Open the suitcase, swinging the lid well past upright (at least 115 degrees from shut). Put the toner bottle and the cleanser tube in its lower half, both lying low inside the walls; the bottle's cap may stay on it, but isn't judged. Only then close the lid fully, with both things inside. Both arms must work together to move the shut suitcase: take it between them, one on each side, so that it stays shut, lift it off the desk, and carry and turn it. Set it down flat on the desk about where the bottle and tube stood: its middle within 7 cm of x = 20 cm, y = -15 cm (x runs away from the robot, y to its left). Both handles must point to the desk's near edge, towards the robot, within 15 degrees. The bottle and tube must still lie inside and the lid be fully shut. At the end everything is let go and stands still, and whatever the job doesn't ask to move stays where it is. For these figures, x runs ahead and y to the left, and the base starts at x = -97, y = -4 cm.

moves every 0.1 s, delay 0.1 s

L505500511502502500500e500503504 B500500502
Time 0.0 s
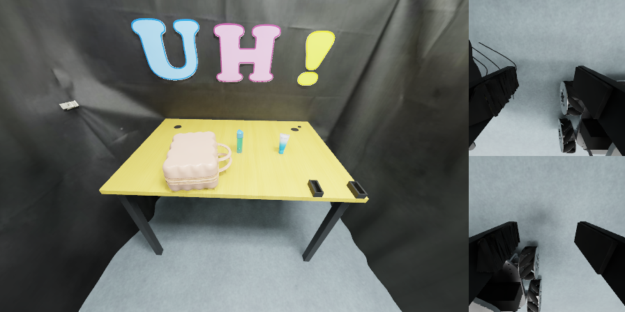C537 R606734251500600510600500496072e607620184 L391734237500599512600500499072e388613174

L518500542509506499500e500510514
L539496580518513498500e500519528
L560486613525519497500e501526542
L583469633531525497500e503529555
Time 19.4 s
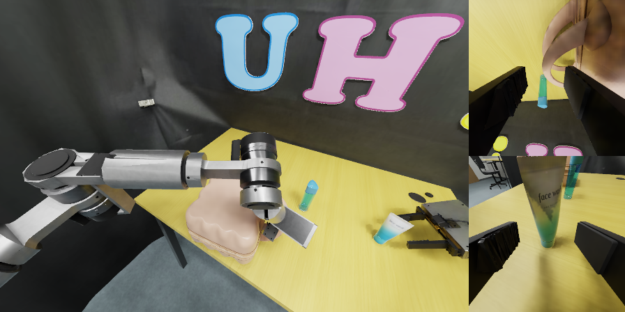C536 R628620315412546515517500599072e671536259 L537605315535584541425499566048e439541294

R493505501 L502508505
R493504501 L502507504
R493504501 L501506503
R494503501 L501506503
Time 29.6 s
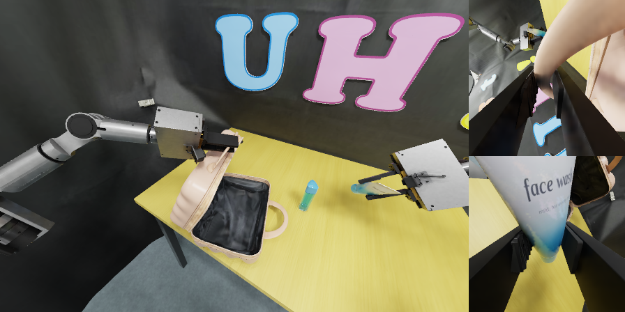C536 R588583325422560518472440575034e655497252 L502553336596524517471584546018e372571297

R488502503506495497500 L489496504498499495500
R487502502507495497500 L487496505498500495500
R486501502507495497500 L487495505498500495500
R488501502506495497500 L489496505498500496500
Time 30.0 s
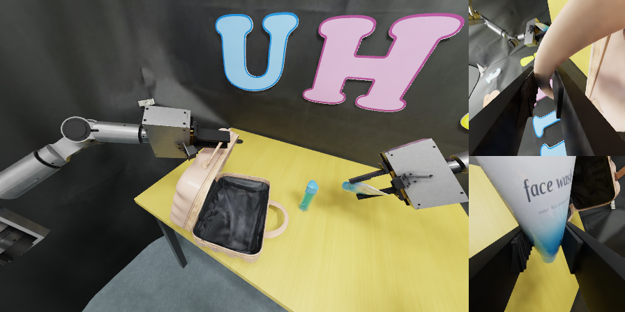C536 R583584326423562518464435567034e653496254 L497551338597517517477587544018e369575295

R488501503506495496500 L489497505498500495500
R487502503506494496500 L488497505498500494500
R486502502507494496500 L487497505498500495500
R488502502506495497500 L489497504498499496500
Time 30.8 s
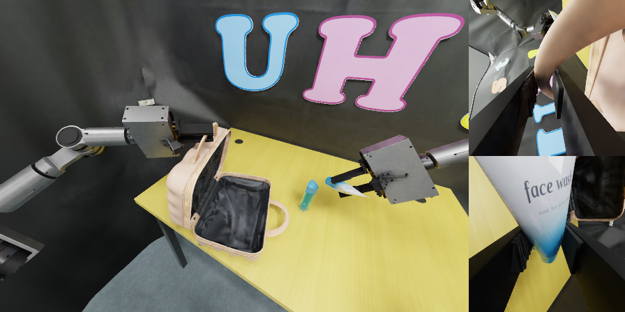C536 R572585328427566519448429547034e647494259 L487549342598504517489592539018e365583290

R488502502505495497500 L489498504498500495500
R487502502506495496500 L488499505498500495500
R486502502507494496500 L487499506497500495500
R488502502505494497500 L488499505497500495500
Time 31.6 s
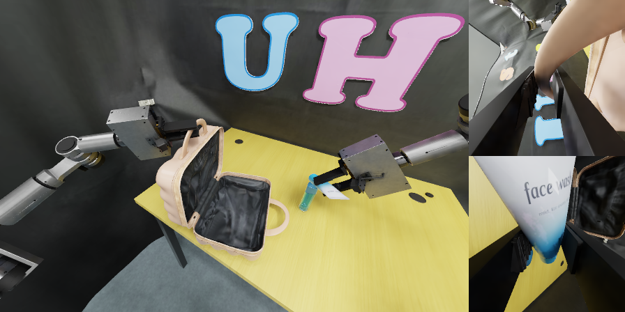C536 R562587331431570519434429524034e640492264 L477547346598491517503594533018e364591285

R488502502505494497500 L488500504498500495500
R487503503506494497500 L487501505497500495500
R486503503506494496500 L487501506497500494500
R486503502506493496500 L487501505497500494500
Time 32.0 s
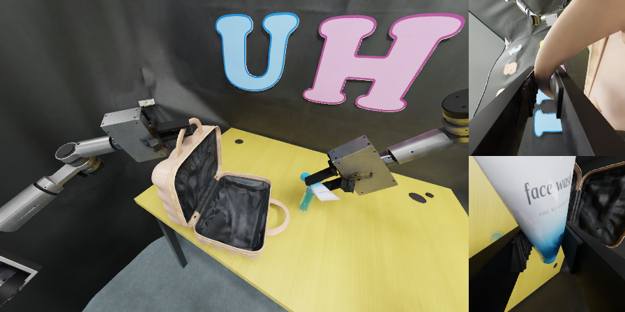C536 R557588332433572519429431513034e635492267 L471548348597485518509595531018e364594282

R491502501504495498500 L491500503498500497500
R491502502504496498500 L491501503498500497500
R488502503505495497500 L488501505498500495500
R487503502505493496500 L487502505498500494500
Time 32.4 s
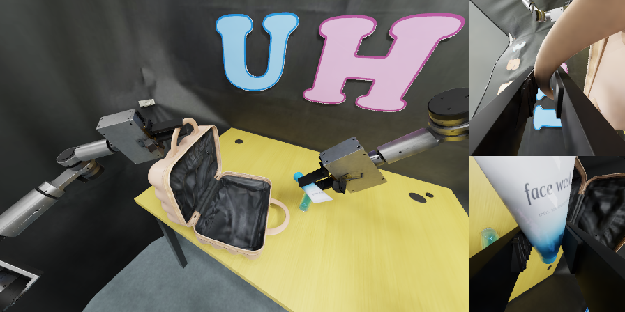C536 R552589333435574519425434502034e631491269 L467548350596479519515595528018e364597280

R487503503506493496500 L487502505497500494500
R491502502504496498500 L492501503498500497500
R491502501503496498500 L492501503498500497500
R488503502505494497500 L488503505498500495500
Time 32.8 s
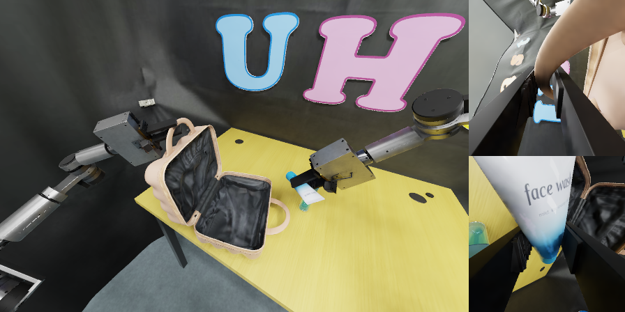C536 R548590334437575519423437491034e626490271 L463549352594474520521594526018e365600278

R486503503506493496500 L486503505498500494500
R486504503505493496500 L487503505497500494500
R491503501503496498500 L492502503498500497500
R492502501503496498500 L492502503498500497500
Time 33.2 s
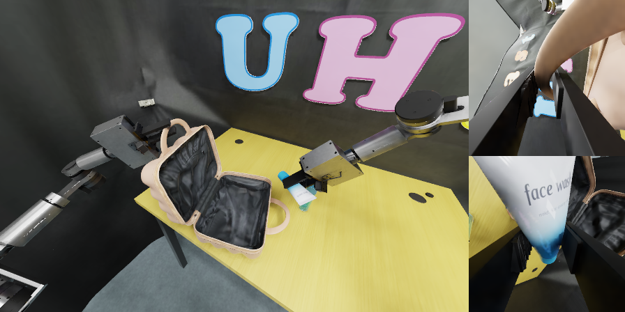C536 R542591335439577519421442480034e621490273 L458550354592467521528593523018e367603276

R489503503505494497500 L489504504498500495500
R486503503505493496500 L487504505497500494500
R486504502505493496500 L487504505497500494500
R491502502504495498500 L492503503498500496500
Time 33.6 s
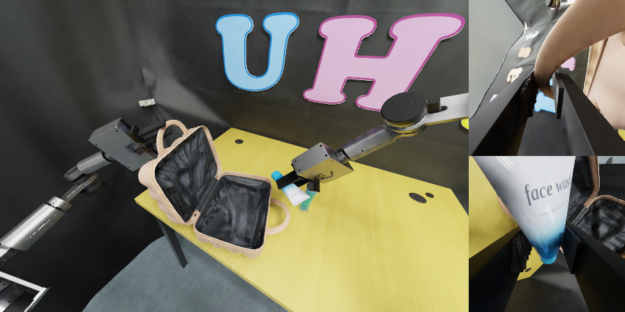C536 R538593336441579519420448469034e616490275 L453552356590462522534592521018e368605275

R491502502503495498500 L492503503498500497500
R488503503504494497500 L489505504498500495500
R486504502505493496500 L487505505498500494500
R486504502505493496500 L488505505497500494500
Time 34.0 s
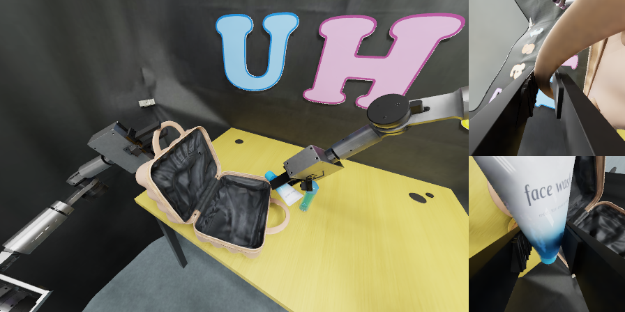C536 R534594337443580518421453459034e612491277 L449553358587457523540590519018e369607273

R491503502503496498500 L493503503498500497500
R492503502503496498500 L492504503498500497500
R489503502504493497500 L489506504498500495500
R486504502505492496500 L488506505497500494500
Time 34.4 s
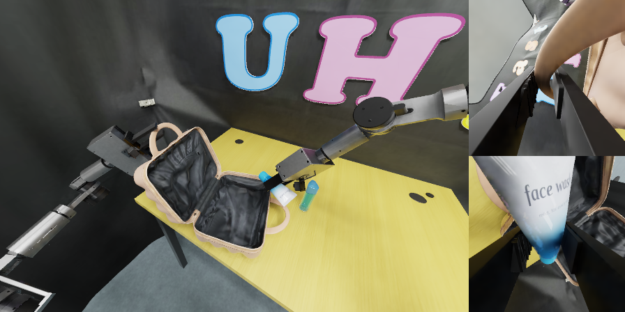C536 R529595339445581519423459451034e607491278 L445555359585452524545588516018e370609272

R486504503505493496500 L488506505497500494500
R491503501503496498500 L493504503498501497500
R491502502503495498500 L493504503498501497500
R489503502504493497500 L491505503498500495500
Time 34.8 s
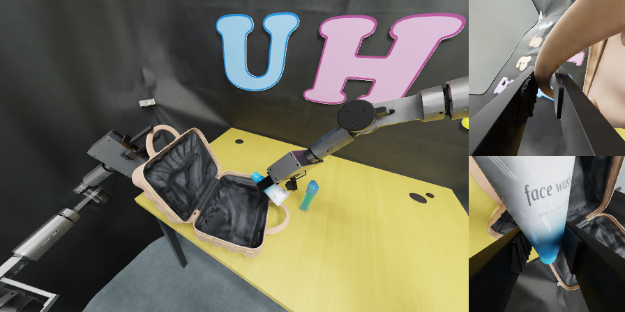C536 R525596340447583519426466442034e601493279 L441558361581448526550585514018e372611271

R486504503504493497500 L490506504498500495500
R486505503504493496500 L490507504498500495500
R491503501503495497500 L493504502498500496500
R491503501503495498500 L497501501
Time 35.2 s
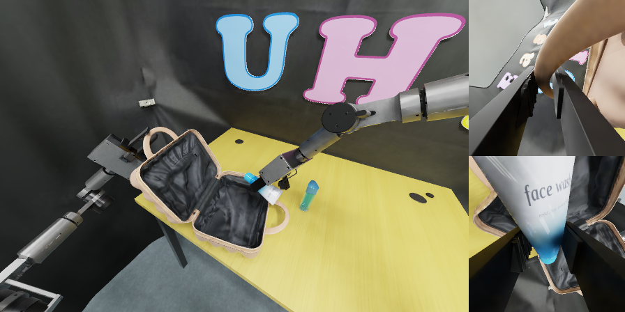C536 R519598341449584518431473433034e596494281 L437560363578443527556582512018e374612271

R489503503503494497500
R487504502504493497500
R486504503504492497500
R491503502502495498500
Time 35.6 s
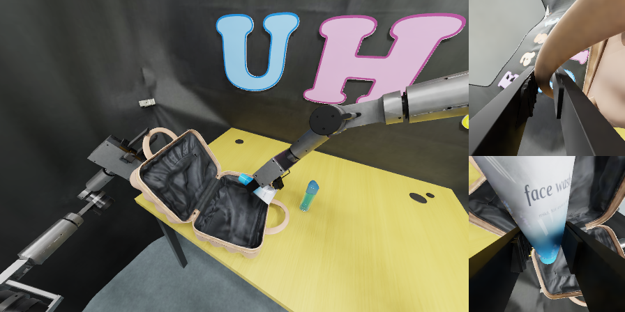C536 R515599342451585518437480425034e592496282 L437561363577443528556582512018e374612271

R491503502503495498500
R489504502504494497500
R488504502503494497500
R489503502503494497500
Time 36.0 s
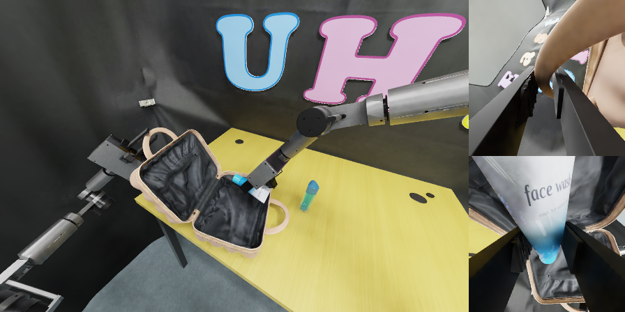C536 R511600343453586518443485419034e587498283 L437561363577443528556582511018e374612271

R490503502503494497500
R491503501502495498500
R492503501502496498500
R493502501502496498500
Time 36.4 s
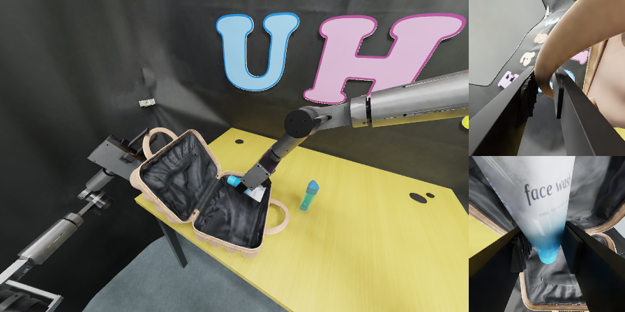C536 R507602344455588518449491415034e583501284 L437561363577443528557582511018e374612271

R493501501502496499500
R494502502501497499500
R495502501501497499500
R495501501501497499500
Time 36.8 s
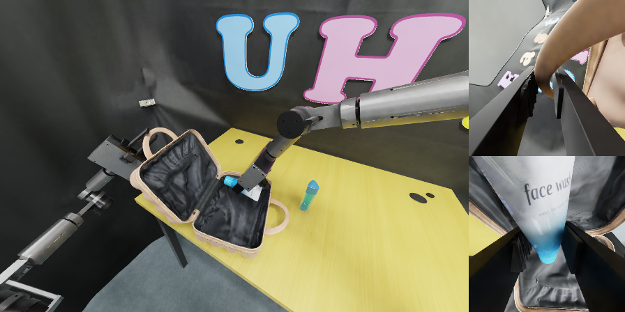C536 R505603345456588517453494412034e581502285 L437561363577443528557582511018e374612271

R496501501501498499500
R496501501501498499500
R496501500501498499500
R496501501501498499500
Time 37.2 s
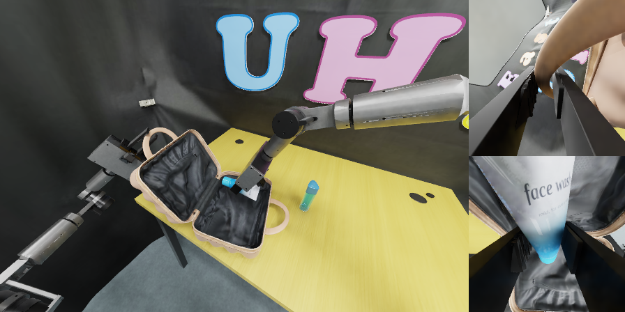C536 R503603345457589517456496410034e579504285 L437561363577443528557582511018e374612271

R498501500
R498501500
R498500500501499500500
R498500501501498499500
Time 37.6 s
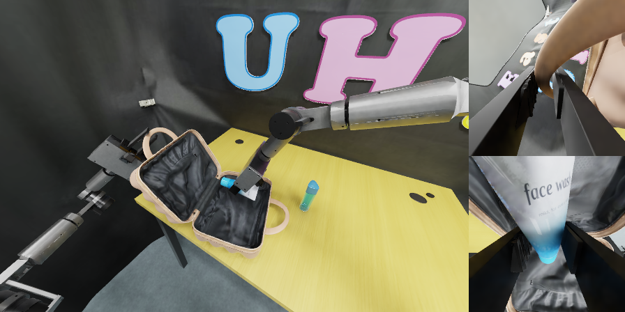C536 R502603345457589517458497409034e578504285 L437561363577443528557582511018e374612271

R498500501
R497501501501499500500
R497501500
R498501500501498499500
